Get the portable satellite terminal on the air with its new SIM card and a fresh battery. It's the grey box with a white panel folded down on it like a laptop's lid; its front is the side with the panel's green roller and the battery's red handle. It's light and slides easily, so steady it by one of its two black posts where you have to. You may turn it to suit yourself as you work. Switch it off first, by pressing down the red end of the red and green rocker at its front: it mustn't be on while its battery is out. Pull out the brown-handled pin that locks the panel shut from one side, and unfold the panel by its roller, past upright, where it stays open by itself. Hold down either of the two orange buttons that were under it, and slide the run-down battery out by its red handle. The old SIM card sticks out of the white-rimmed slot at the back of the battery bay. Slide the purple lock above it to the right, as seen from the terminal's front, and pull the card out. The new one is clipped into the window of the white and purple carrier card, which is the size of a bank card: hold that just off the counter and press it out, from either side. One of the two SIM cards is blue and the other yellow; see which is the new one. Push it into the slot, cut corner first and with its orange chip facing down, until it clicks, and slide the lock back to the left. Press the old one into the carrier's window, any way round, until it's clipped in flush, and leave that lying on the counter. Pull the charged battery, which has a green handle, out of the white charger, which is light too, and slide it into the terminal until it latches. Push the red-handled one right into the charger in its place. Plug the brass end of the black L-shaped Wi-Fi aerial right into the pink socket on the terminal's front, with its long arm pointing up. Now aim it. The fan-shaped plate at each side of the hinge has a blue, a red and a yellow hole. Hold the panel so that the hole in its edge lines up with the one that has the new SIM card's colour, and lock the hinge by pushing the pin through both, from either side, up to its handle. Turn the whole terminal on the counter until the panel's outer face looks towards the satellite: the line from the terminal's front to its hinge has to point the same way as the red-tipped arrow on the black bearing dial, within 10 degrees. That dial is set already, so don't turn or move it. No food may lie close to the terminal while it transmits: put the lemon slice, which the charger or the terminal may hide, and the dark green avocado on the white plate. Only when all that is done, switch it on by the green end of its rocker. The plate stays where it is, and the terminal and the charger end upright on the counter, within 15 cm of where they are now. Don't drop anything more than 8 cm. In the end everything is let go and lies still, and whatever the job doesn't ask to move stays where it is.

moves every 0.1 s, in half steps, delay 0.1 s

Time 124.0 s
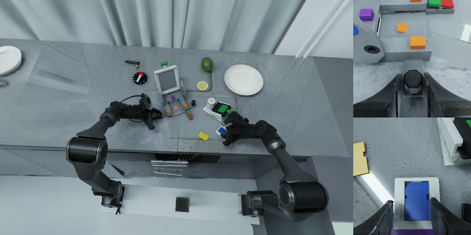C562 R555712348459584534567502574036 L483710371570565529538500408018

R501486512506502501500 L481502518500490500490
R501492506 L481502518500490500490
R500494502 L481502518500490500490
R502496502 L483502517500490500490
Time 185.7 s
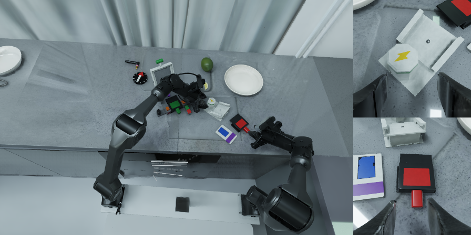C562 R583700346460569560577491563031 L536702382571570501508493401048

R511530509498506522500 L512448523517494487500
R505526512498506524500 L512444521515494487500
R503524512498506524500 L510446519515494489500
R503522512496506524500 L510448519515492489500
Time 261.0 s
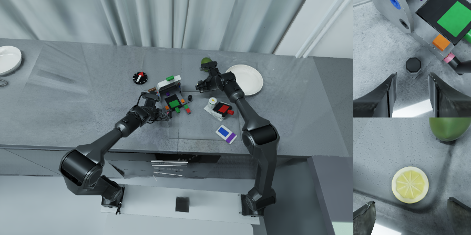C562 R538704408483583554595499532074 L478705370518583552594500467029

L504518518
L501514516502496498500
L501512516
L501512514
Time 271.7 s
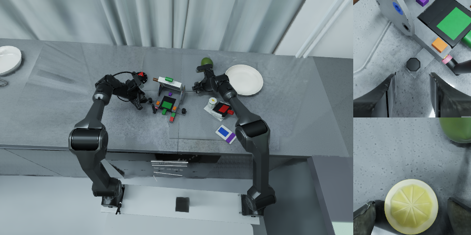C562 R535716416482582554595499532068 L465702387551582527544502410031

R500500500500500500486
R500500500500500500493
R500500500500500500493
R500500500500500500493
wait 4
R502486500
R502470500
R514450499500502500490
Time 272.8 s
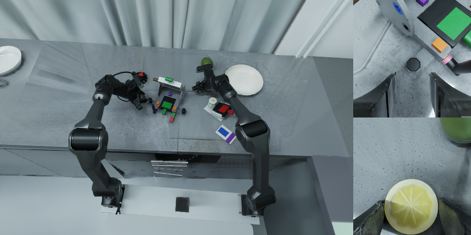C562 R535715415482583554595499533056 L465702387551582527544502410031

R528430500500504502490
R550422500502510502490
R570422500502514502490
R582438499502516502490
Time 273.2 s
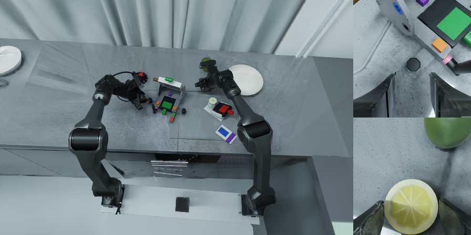C562 R538709415484583553595499531056 L465702387551582527544502410031

R588454499502516502490
R578468497502514502490
R580478495500514500490
R582484495500516500490
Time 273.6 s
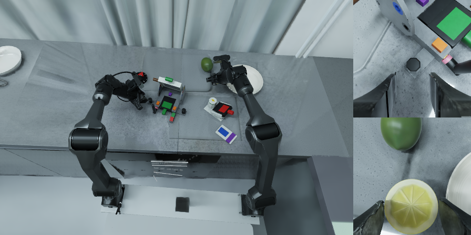C562 R553700415489582556598499521056 L465702387551582527544502410031

R582484495500516500490
R586488497500516502490
R590490496500516502490
R592492496500516500490
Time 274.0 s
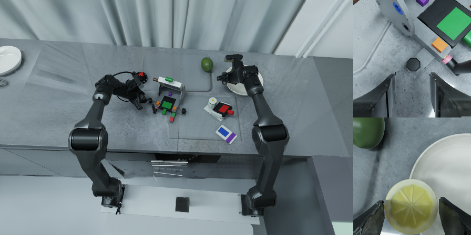C562 R567699414495583556599499512056 L465702387551582527544502410031

R588502499500516502490
R582510499502516502490
R554510501502510502490
R539522505502508502490
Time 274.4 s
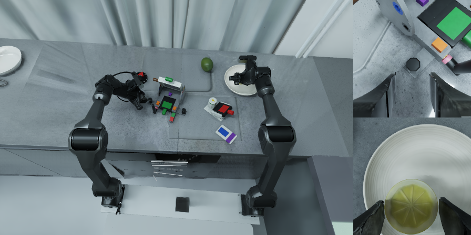C562 R580700414500583555600498503056 L465702387551582527544502410031

R527528506504504502490
R525534506504504502490
R523528506
R515522507
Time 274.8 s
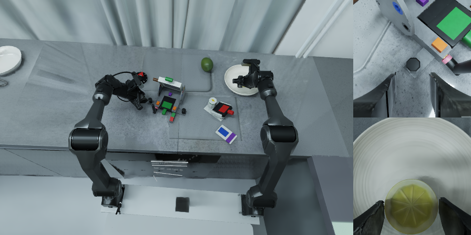C562 R586705413503583555600497499056 L465702387551582527544502410031

R507520507
R503520508
R501520506
R502522506
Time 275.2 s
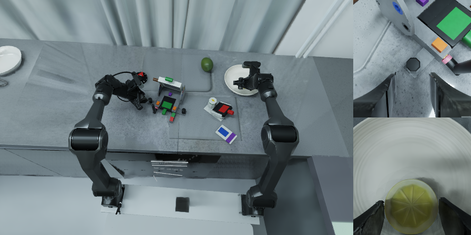C562 R587708413503583556600497499056 L465702387551582527544502410031

R501518506
R501518508
R501520508
R502518506
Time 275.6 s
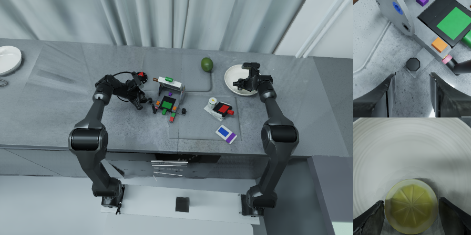C562 R587710413503582557600497499056 L465702387551582527544502410031

R502516506
R501512506
R502510506
R501510506
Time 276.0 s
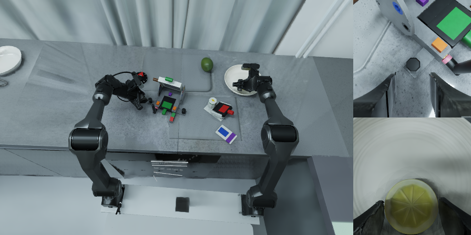C562 R587711413503582557600497499056 L465702387551582527544502410031

R502510506
R502508506
R500502504
hold
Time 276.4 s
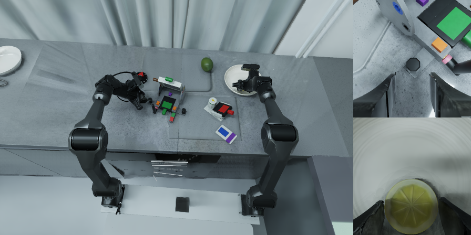C562 R588712413502583556600498499056 L465702387551582527544502410031

R500496502
R500496502
R500496502
R500496502
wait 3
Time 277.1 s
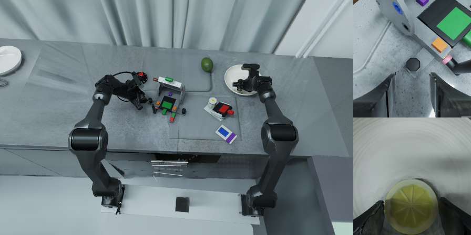C562 R588712414502582557600499499056 L465702387551582527544502410031

hold
R500500498498502500514
R500500498498502500512
R500502498498500500508
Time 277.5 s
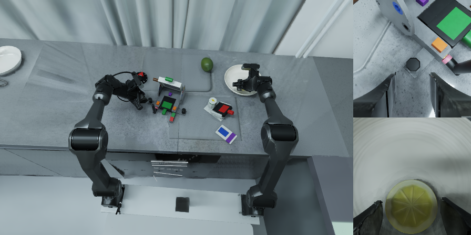C562 R588712414502582557600499499059 L465702387551582527544502410031

R500504498
R500504496
R500504498
R500488498
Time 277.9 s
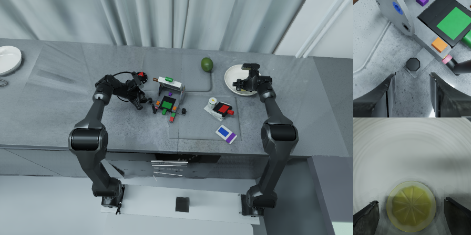C562 R588712414502582557600499499067 L465702387551582527544502410031

R500472498
R496452494502500500500
R491438489
R474438474510498501505
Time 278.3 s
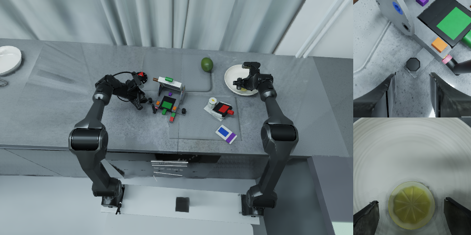C562 R588710414502583556600499499067 L465702387551582527544502410031

R457440463514494501505
R434450477520492500508
R422458501524490502505
R427468514522492500500
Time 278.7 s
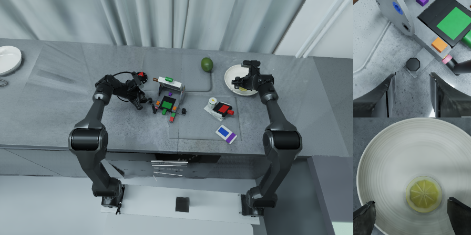C562 R583701409500580560600500500074 L465702387551582527544502410031

R426474524522492500505
R426476530524492500505
R421474535526492500500
R417482543526490502506
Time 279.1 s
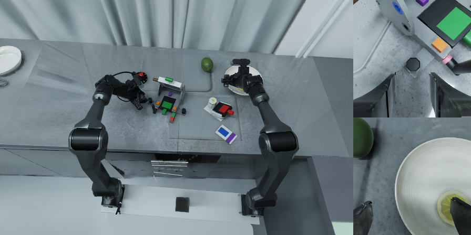C562 R568696412496572569600500506081 L465702387551582527544502410031

R418490547526490500506
R420490551526490500500
R425490559524492500500
R431488562524492502500
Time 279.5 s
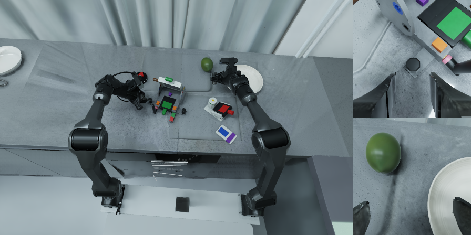C562 R556697419493565576600500510086 L465702387551582527544502410031

R443488557520492500500
R458496548518494500506
R469500539516494501506
R477500532514496501500
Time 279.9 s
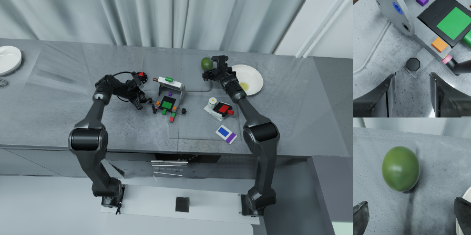C562 R548699426491560579599500512089 L465702387551582527544502410031

R480494528514496499500
R480488524512496499500
R480484520512494501500
R481482518512494501500
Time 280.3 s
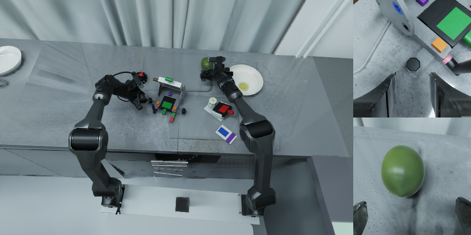C562 R546704430491559580599499512092 L465702387551582527544502410031

R483482517514494501500
R481480518512494501500
R483478515512494501500
R487474511512496499500
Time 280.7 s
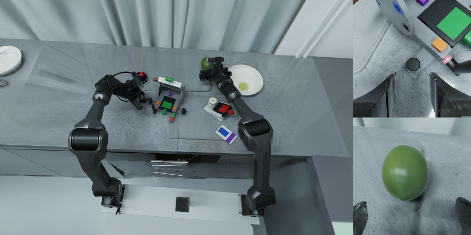C562 R545706432490558581599500512092 L465702387551582527544502410031

R487470507512496499500
R486468505510496499500
R488468505510496499500
R488468505510496501500
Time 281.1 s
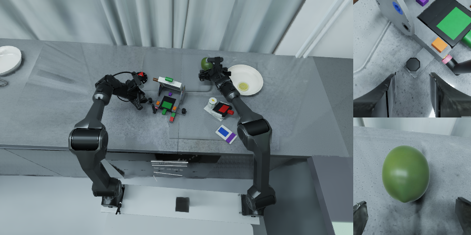C562 R545706433490558581599499512092 L465702387551582527544502410031

R490474503508496499500
R494478502506496499500
R498482502
R500486500
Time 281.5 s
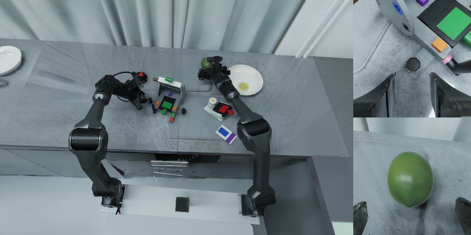C562 R544704434489555583599499514092 L465702387551582527544502410031

R500490500
R500496500
hold
hold
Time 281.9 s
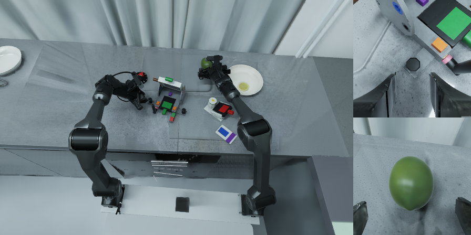C562 R543703434489554583599498515092 L465702387551582527544502410031

hold
R500500520502502502500
R497502538504502502500
R496512550504502502496
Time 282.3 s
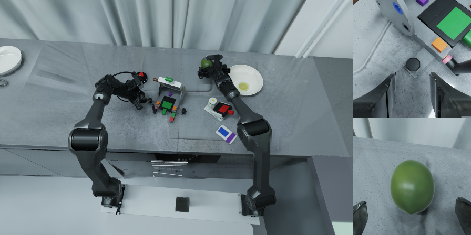C562 R543701435488552584599499515092 L465702387551582527544502410031

R500532546
R505538532
R506538524496502498500
R505532518
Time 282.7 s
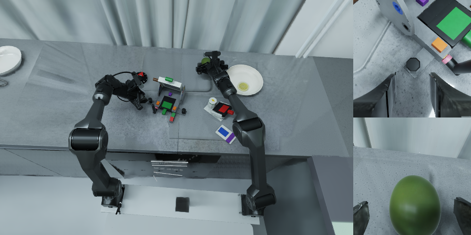C562 R541703443487551585599500515088 L465702387551582527544502410031

R505526516500502500500
R505522516
R503520516
R505514514
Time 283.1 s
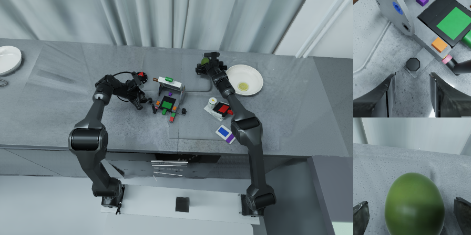C562 R541707445488551585599500514088 L465702387551582527544502410031

R505514512
R505516512500502498500
R505514508
R506512503
